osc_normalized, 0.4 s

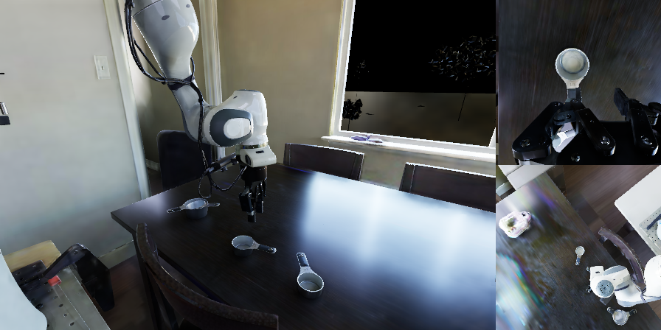R 547 -37 109, 1 -5 -100, 97 26 -1, 51. Camera 69 -423 478, 71 62 -33, 65 -76 -1

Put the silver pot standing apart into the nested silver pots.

[-0.039, -0.265, -0.016, 0.036, 0.014, 0.000, -0.16]
